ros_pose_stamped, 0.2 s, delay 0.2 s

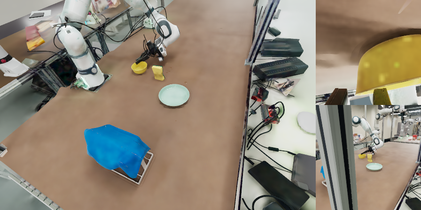R 223 269 53, -72 -53 -45, 51 -84 19, 30. Camera 852 -521 651, -36 55 -75, 90 43 -12
pose: {position: {x: 0.2228, y: 0.2688, z: 0.0528}, orientation: {x: 0.832, y: 0.179, z: -0.478, w: 0.217}}
gripper: {position: 0.0297}

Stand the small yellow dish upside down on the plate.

pose: {position: {x: 0.2236, y: 0.2700, z: 0.0437}, orientation: {x: 0.831, y: 0.180, z: -0.480, w: 0.216}}
gripper: {position: 0.0296}
